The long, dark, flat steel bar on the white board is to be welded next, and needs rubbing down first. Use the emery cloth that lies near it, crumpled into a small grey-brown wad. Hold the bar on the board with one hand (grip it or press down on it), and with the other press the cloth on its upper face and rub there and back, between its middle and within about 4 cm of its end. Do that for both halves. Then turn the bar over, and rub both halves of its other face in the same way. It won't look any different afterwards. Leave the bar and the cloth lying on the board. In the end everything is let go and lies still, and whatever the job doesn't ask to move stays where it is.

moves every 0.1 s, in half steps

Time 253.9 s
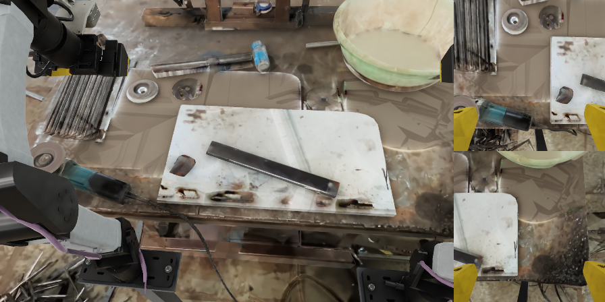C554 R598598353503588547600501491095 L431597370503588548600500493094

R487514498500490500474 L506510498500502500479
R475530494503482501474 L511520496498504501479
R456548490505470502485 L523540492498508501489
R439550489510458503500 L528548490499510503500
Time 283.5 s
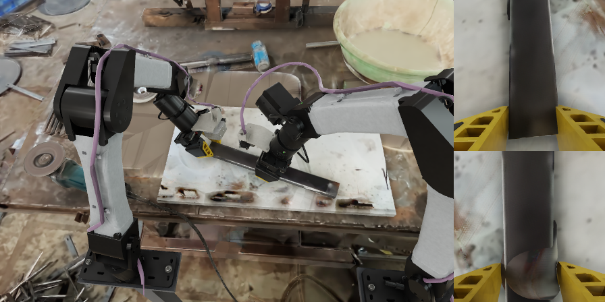C554 R512668357467594512539502592048 L481668371556579474458500409038

R587542440483508476490
R605544430481508475490
R620546425481508475490
R625544426481504477490
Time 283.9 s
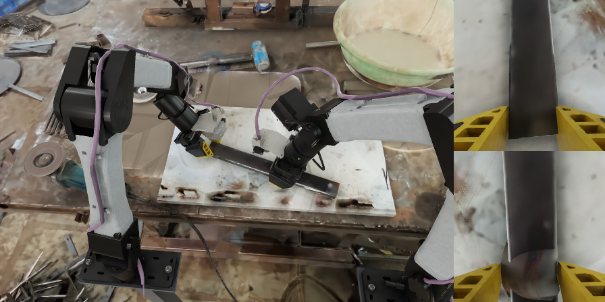C554 R522668352469594512543502590048 L481668371556579474458500409038

R624542424482502479490
R616540426482500479490
R613538423483498481490
R614538421483496481490
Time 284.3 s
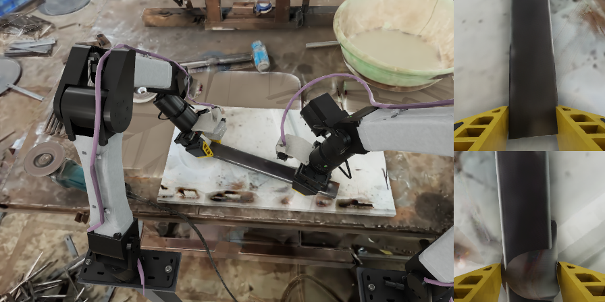C554 R534668347469594513544502590048 L481668371556579474458500409038

R604536422483496481490
R601534423482496483490
R595532425482496485490
R584530431483496487490
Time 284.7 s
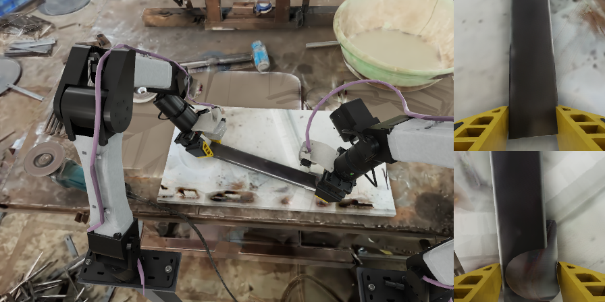C554 R546668342470594515545500589048 L481668371556579474458500409038

R567528437485494486490
R528512465492492494490
R499496490501492502490
R494472494501490504490
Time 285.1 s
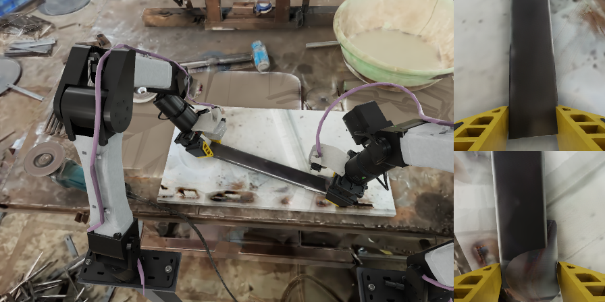C554 R550668340471595514543500590048 L481668371556578474458500409038

R494448494499488503490
R492434520499482503490
R490436539498478501490 L500500500
R495460534494480500490 L500498500
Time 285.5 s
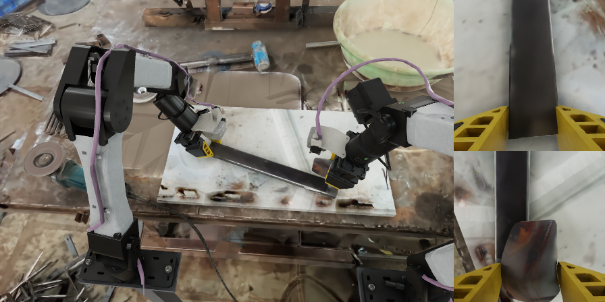C554 R548656348468593517536495593048 L481668371556578474458500409038

R495492535489480498490
R495510542486480496490
R493516553487480498490
R490512565491480499490
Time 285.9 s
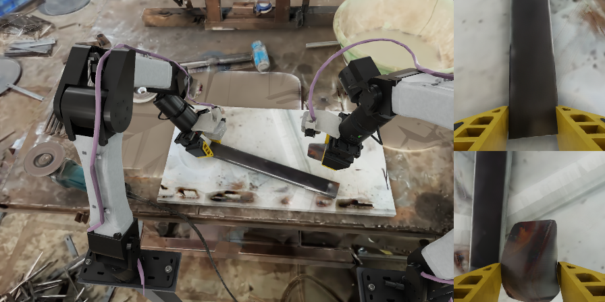C554 R547656358468594512528497596048 L481668371556578474458500409038

R489508567494480500490
R488508563494480500490
R490512563492482501490
R490516563490482501490
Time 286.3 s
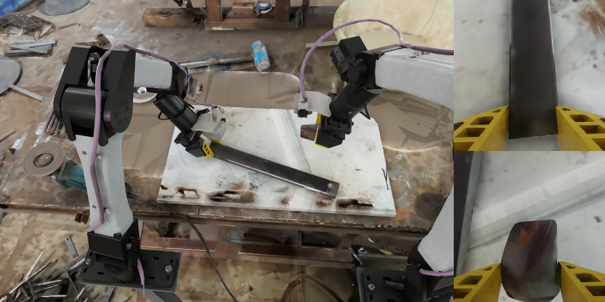C554 R544655372468594511520496598048 L481668371556578474458500409038

R492518558489482499490
R494534538489484499490
R497548516489488499490
R499554498487492500490
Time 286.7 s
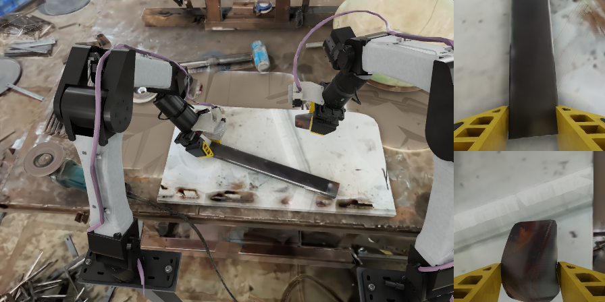C554 R543658381468594508513496599048 L481668371556578474458500409038

R500552494487494500490
R501546496492498501490
R501540496494498502490
R500538494494500502490
